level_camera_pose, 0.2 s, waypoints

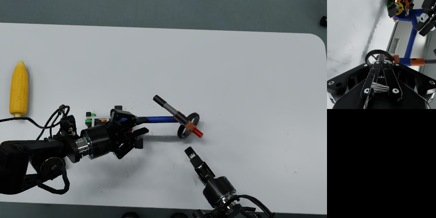R 73 980 181, -51 29 81, -31 -94 14, 0. L -53 906 238, 80 43 41, 1 -69 72, 29. Camera 1044, 0 95 30, 100 0 0
R518745295449529581469406514000 L487726309580543541501431572029

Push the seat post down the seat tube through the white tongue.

L484724310580543542500430571030
